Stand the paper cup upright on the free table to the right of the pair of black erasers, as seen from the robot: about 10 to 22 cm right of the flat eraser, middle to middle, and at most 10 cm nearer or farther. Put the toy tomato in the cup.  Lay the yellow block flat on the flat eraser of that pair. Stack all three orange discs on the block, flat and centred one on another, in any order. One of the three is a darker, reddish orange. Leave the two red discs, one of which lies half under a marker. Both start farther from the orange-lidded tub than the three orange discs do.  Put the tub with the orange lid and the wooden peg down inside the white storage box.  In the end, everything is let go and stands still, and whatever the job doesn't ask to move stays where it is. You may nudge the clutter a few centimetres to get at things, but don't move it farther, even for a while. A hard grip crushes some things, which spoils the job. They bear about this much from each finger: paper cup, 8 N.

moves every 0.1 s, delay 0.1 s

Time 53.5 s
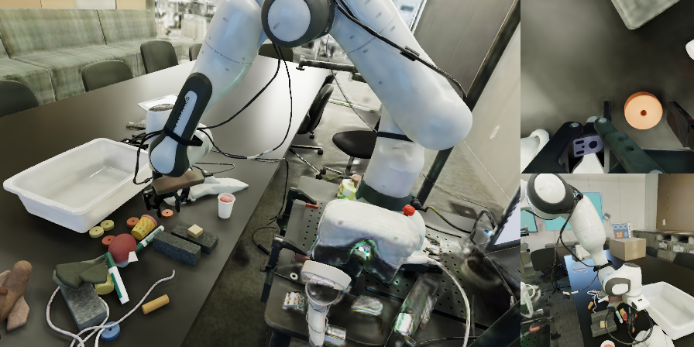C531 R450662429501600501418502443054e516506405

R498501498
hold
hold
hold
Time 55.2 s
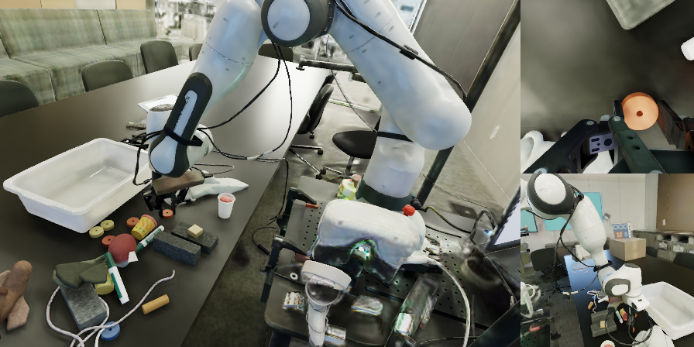C531 R450662428500600500418500443034e516506406

R500500500500500500466
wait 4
R509481494500498500490
R518461487500496500490
R529457478500495499490
R538457470500495499490
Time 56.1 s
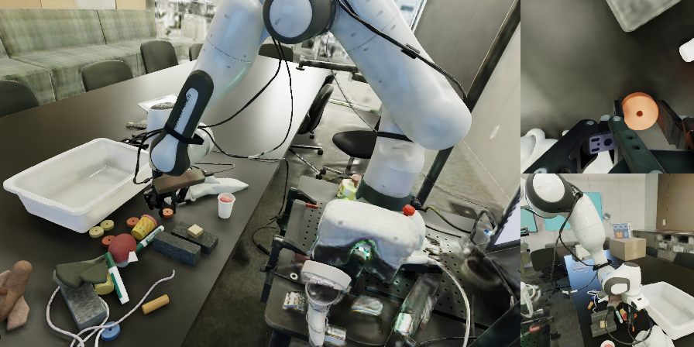C531 R450659427500600499419499441034e517504405

R544462464501495499490
R538473472501496499490
R539478472501497499490
R539481473501498500490
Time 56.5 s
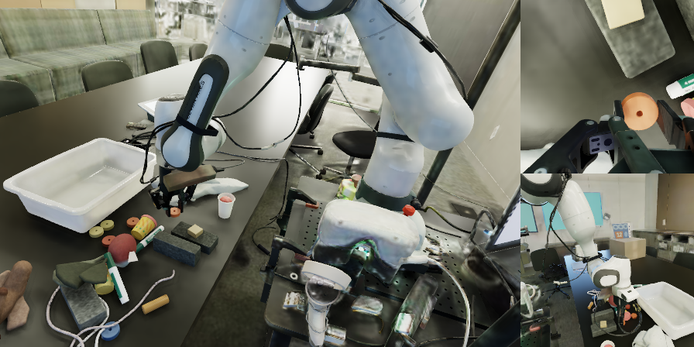C531 R458651419500600499422499438034e522494401

R538483473501498500490
R535483475
R530488478501499500490
R525492482
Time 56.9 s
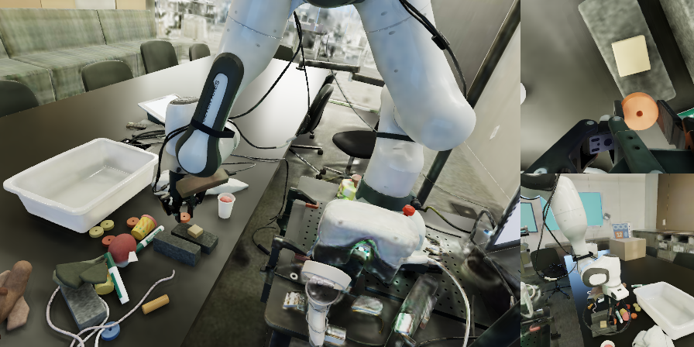C531 R467649412500600499425500434034e526489398

R521496485501500500490
R518498487
R515497489500501500490
R513497490500501500490
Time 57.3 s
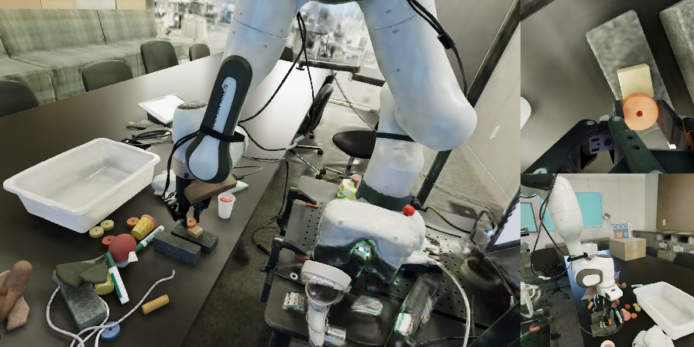C531 R472650408500600500426500433034e527488397

R512497491
R512497491501501500490
R513498490
R512498491
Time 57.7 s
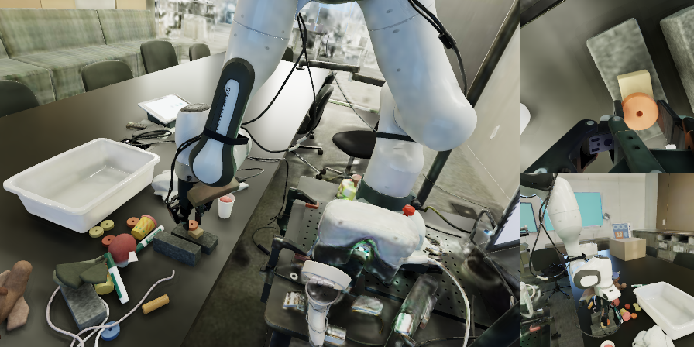C531 R473651407499600500427499432034e527488396

R512498492
R511498493
R511498494
R511498494
R511498494
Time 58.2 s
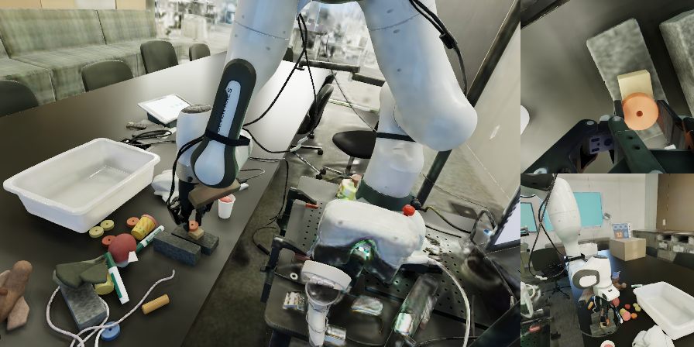C531 R474651406499600500427499431034e527488396

R510498495
R507498497
R503499500
R500499502
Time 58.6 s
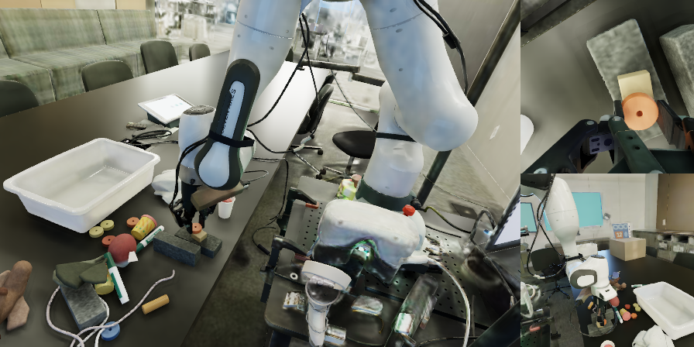C531 R476650404500600500426500433034e528487395

R498499503
R497498503
R497498503
R497498502
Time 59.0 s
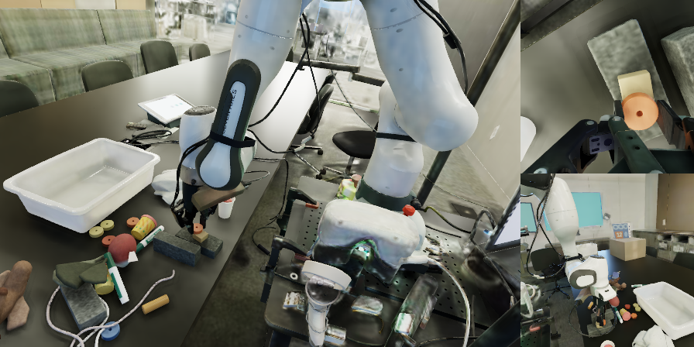C531 R477650404500600500426500433034e528487395

R497498501
R497499500
R497499500
R498499500
R498500500
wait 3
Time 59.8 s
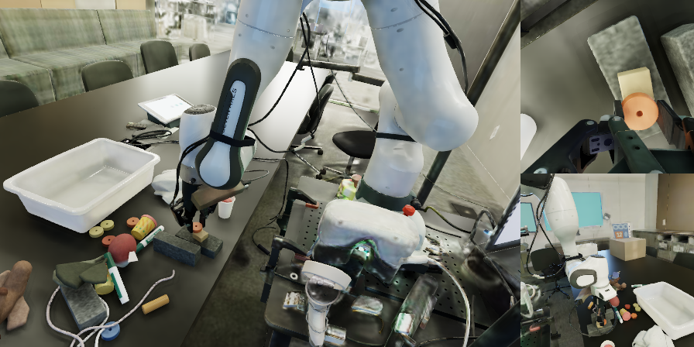C531 R476650404500600500426500433034e528486394

R501495499
R504489497
R507490494
R512492491
R515496491
R515498492
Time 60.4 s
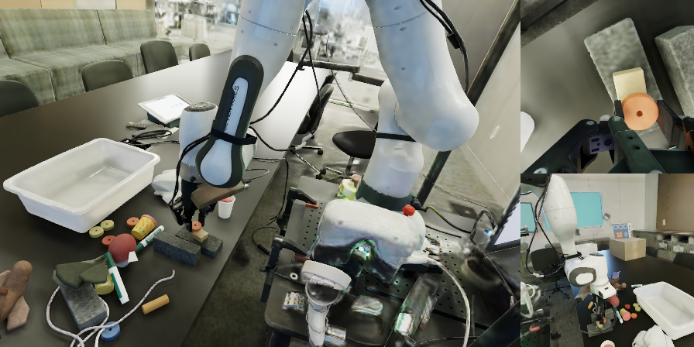C531 R476648403499600501427500432034e529485394

R512502494
R510504496
R508507497
R507507498
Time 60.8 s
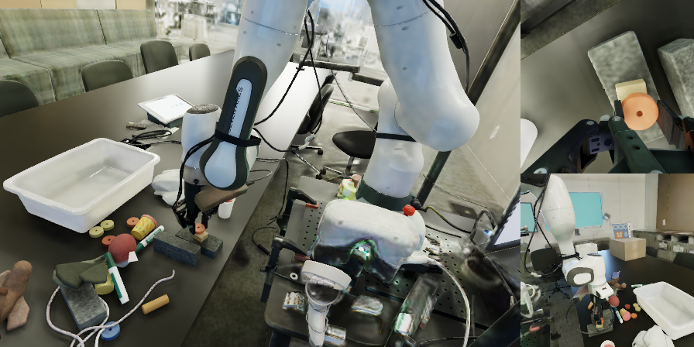C531 R479648402500600501427501432034e530484393

R506507498
R505506497
R504506497
R504506497
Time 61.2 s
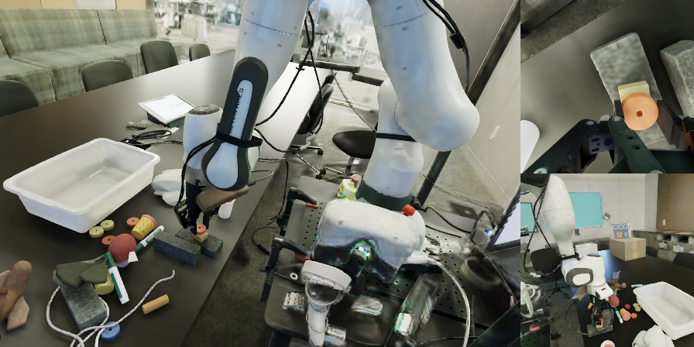C531 R479649402500600501427501432034e530485393

R504506497
R503505497
R502504498
R500502499
hold
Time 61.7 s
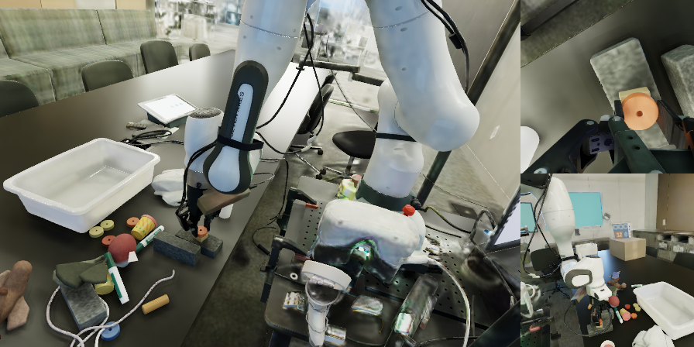C531 R480650401500600501426501432034e529485393

hold
hold
hold
hold
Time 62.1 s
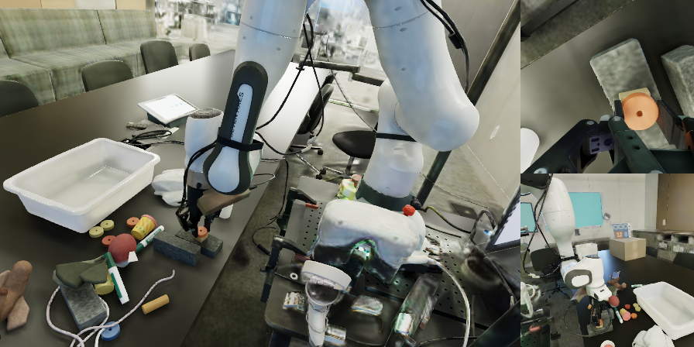C531 R480650401500600501426501433034e529486393

hold
hold
hold
R499499500499499500520
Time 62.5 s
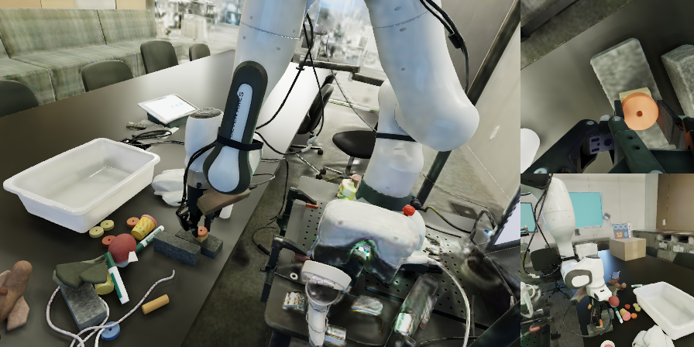C531 R480650401500600501426500433034e529486393

R499499500499499500520
R500499501500499500520
R500499501500499500513
hold
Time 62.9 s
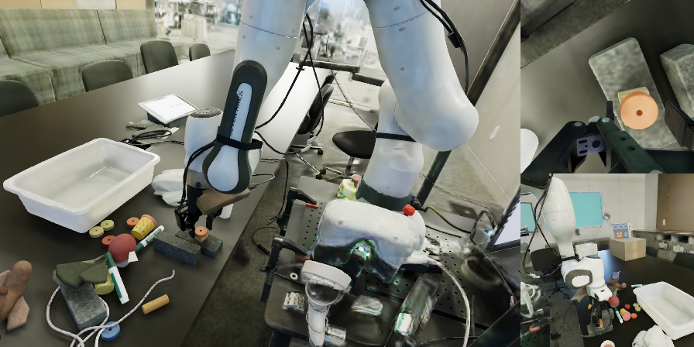C531 R480650401500600500425500433052e529486394

hold
hold
hold
hold
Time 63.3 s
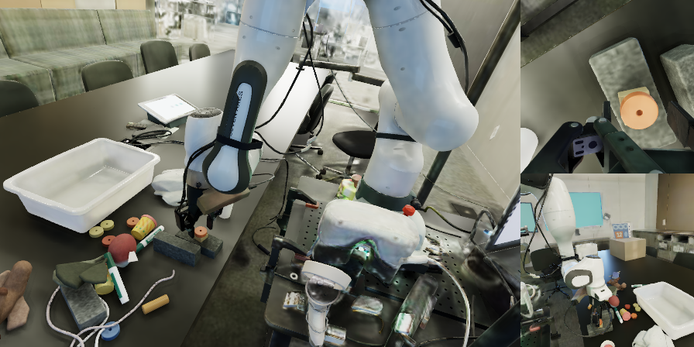C531 R480650401500600500426500433054e529485394

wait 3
R493482503501498500500
R485464506502497501500
R472465509502497501500
R464472509502496500500
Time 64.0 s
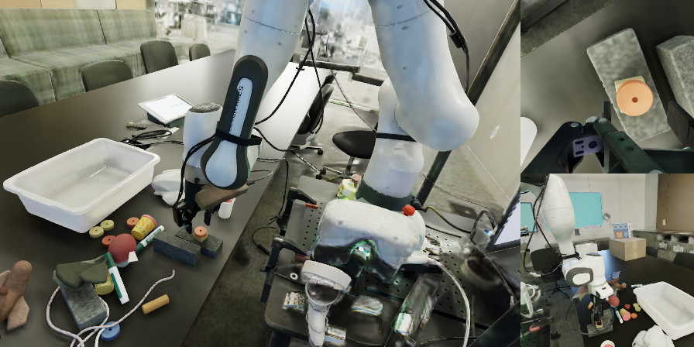C531 R477646402498600501427499432054e530484393

R459483509502496499500
R472495508502496498500
R470502510503496498500
R467507511503496498500
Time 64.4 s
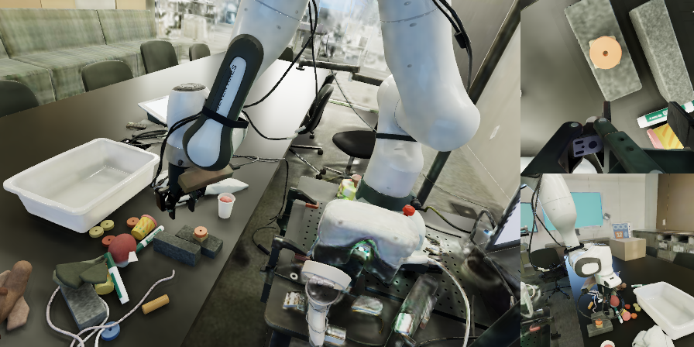C531 R465638404495600500428497431054e533481393

R459510513503496498500
R468511511503497498500
R466512513503497498500
R464512514504496497500
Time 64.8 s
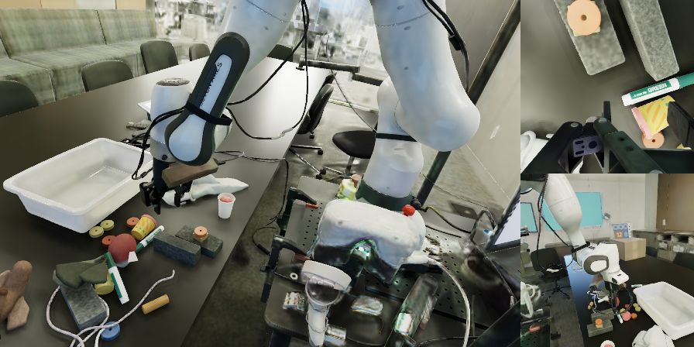C531 R455637406493600501429496429054e530484393

R457511516504496497500
R467510513504497498500
R465515514504496498500
R465520515504496498500
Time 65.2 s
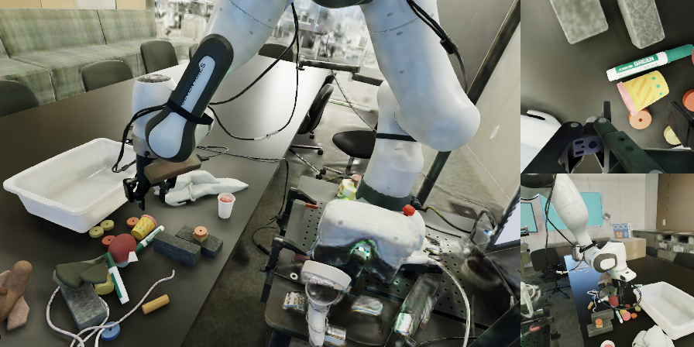C531 R444637408493600502431497428054e526489393

R462522516504496498500
R469521515503497498500
R476526514503497498500
R484529511503497497500
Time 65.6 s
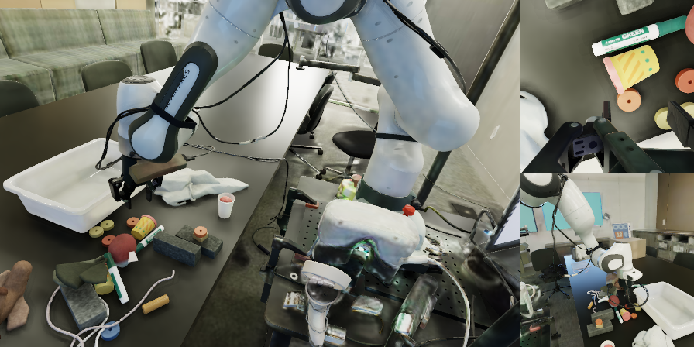C531 R434640411491600503432496426054e521495393

R488530509503497497500
R491529507503497497500
R492526506503497498500
R493522506503497498500
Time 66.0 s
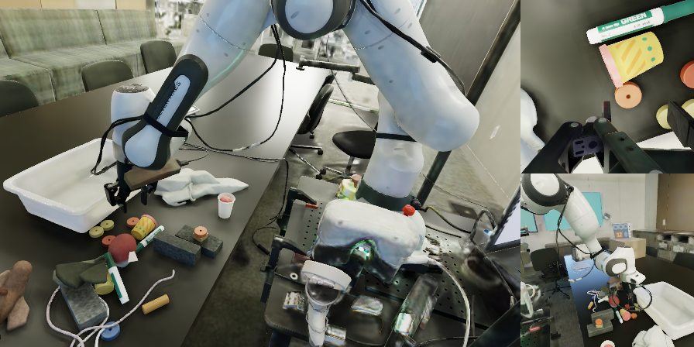C531 R431646412491600504433497425054e518501394

R494520506503497498500
R494518507502497499500
R495518507502498499500
R495518507502498499500
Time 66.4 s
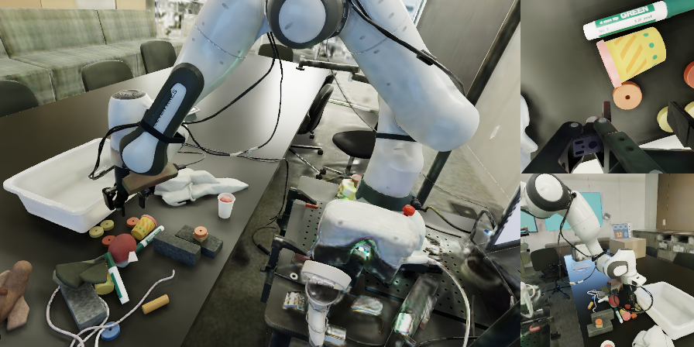C531 R429649413491600505434498425054e516504394

R496516505502498499500
R497514503502498499500
R498512503502498499500
R499510503
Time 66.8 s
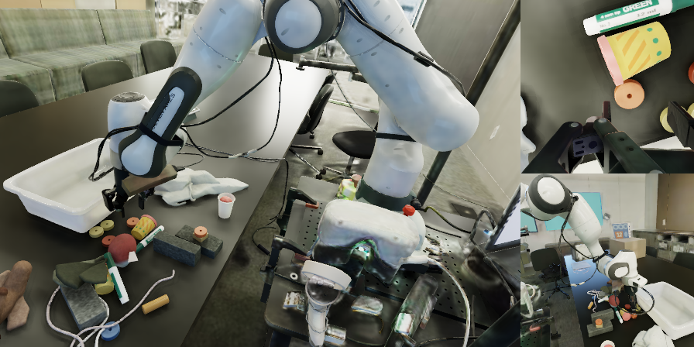C531 R428651414491599505435498424054e515506394

R499510503
R499510503
R499509502
R499507501
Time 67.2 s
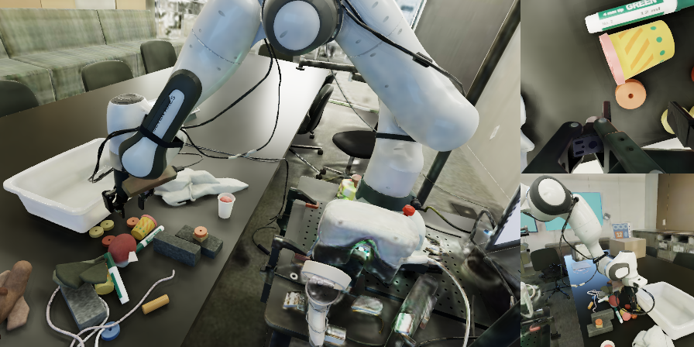C531 R428652414492599506436500423054e515507394

R499503500
hold
hold
R501498499
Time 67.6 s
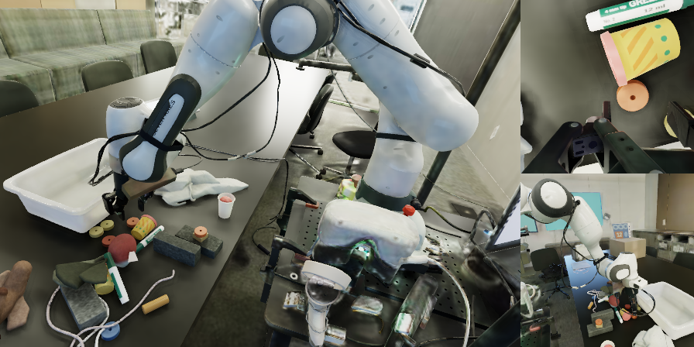C531 R428654414492599507436500423054e514509395

R501499499
R502499500
R502499500
R502499500
R502499500
R502499500
R502499500
R501506500
R501512501
R501516501
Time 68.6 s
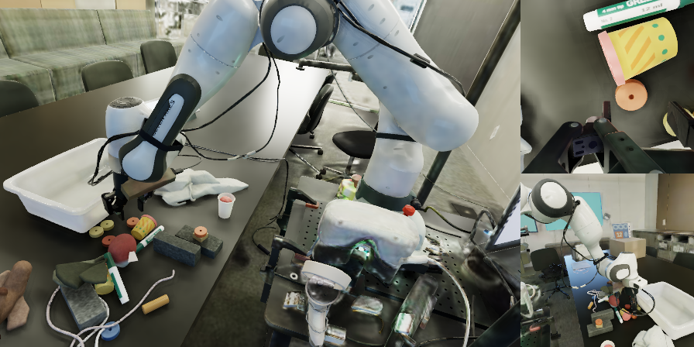C531 R428654414492599507436500423054e514509395

R499518501
R496517501
R493516501
R492514502
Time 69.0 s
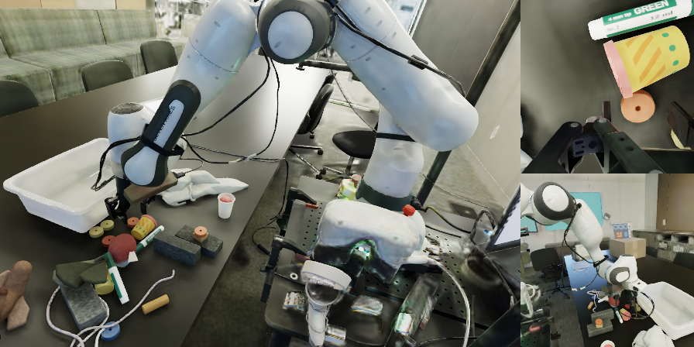C531 R430657414494600507436501423054e513511395

R493514502
R494513501
R494510501
R494508500
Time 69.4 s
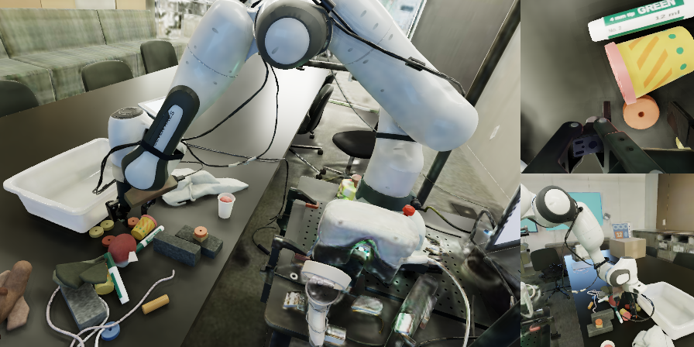C531 R430660415494600507436501423054e513513395

R493505500
R493504501
R493504501
R493504501
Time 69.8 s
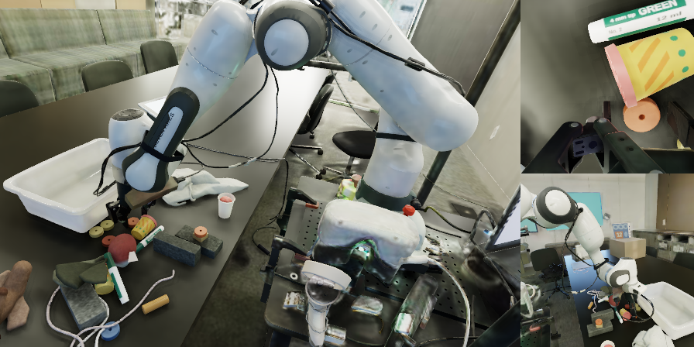C531 R430661415494600507436501423054e512514395

R494504500
R496504500
R498502500
hold
